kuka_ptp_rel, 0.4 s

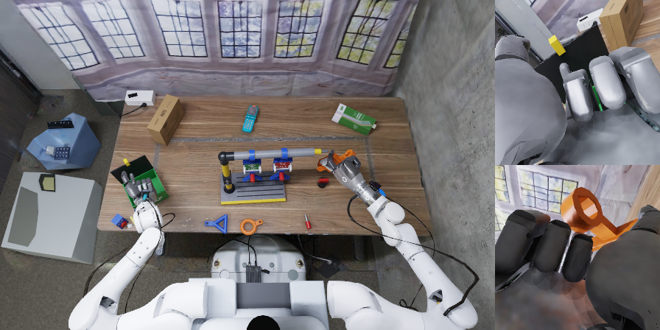R joints -101 -72 19 -115 -102 -14 -21, 530 -322 253, 93 -21 -30, -34 -77 -54, 67, tips -62 -121 240, -62 -204 240, -21 -141 139, -5 -146 136, 10 -155 126. L joints 93 65 -14 -137 -138 -59 50, 468 515 249, 90 39 20, 27 -13 -95, 49, tips -50 135 230, -51 195 230, -19 148 133, 3 148 132, 18 157 122. Camera -38 34 1387, 43 1 -90, -1 -100 -2

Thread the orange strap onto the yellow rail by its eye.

R: PTP_REL {A1 -1.62, A2 -0.61, A3 8.47, A4 -0.84, A5 -10.29, A6 7.74, A7 -6.91}
R: GRIP(24.0)
L: GRIP(48.5)
